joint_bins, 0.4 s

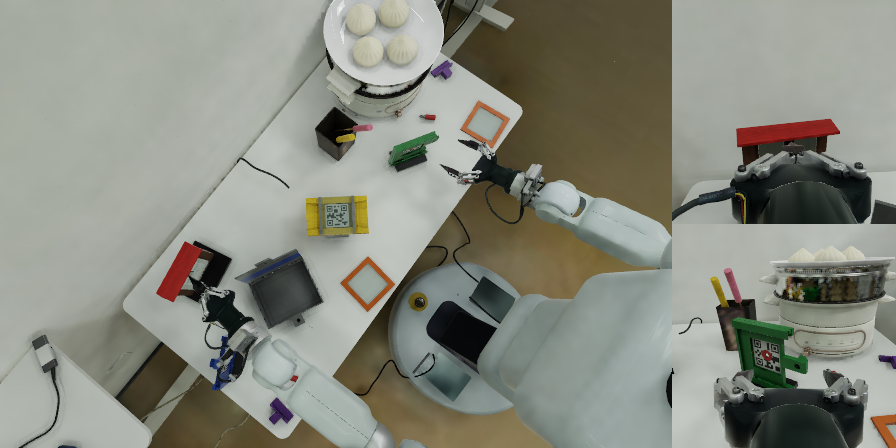R joints -100 68 37 110 26 -2 0, 410 -331 105, 94 2 -33, -1 -100 -8, 91. L joints 44 -64 -22 -73 -27 10 5, 736 343 185, 97 -8 -21, -8 -100 1, 0. Camera 434 161 1176, 10 -13 -99, -80 -60 0

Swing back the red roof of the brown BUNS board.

128 128 128 128 128 128 128 255 115 132 129 119 125 163 124 0
